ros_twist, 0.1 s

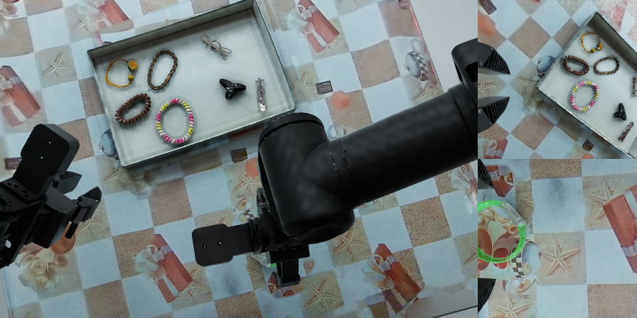R 271 -26 17, 1 7 -100, 100 -5 1, 94. L 401 223 114, 29 -32 -90, -75 -66 -1, 26. Camera 196 48 1018, 21 -5 -98, -26 -97 0

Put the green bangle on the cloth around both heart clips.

right_twist: {linear: {x: -0.002, y: 0.002, z: -0.040}, angular: {x: 0.03, y: 0.04, z: 0.03}}
right_gripper: {position: 0.085}
left_twist: {linear: {x: 0.000, y: 0.000, z: 0.000}, angular: {x: 0.00, y: 0.00, z: 0.00}}
left_gripper: {position: 0.028}
